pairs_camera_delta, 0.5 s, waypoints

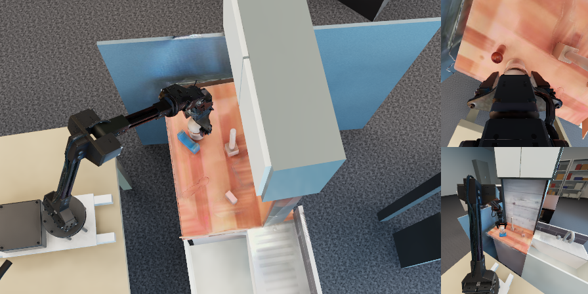R -57 -59 1278, -1 30 95, 63 75 -23, 53. Camera 1272, 0 -30 -95

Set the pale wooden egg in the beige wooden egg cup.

position x=-17 y=-4 z=-67 rotation rx=-0.8 ry=-1.0 rz=+0.3 grip=+1
